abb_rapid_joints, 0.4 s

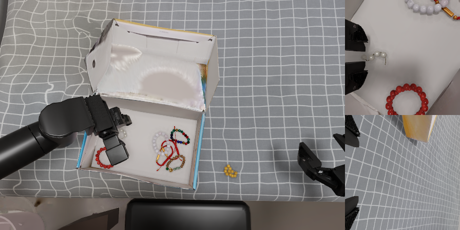R joints 23 -15 -33 -154 -7 73 39, 372 -345 188, 79 19 -59, 25 -97 2, 82. L joints -83 53 -108 -101 -23 -10 -65, 425 234 42, 7 5 -100, -41 91 1, 18. Camera 292 9 856, 20 5 -98, 1 -100 -5
T_ROB_R: MoveAbsJ [23.0,-15.2,-33.2,-153.9,-7.5,72.7,38.8], vmax, fine, tool0;
T_ROB_R: g_MoveTo 82.4;
T_ROB_L: MoveAbsJ [-83.4,53.3,-108.0,-100.9,-23.5,-10.4,-65.5], vmax, fine, tool0;
T_ROB_L: g_MoveTo 18.1;

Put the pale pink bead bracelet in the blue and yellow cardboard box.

T_ROB_L: MoveAbsJ [-83.6,53.6,-107.7,-101.6,-23.3,-10.2,-66.1], vmax, fine, tool0;
T_ROB_L: g_MoveTo 19.2;
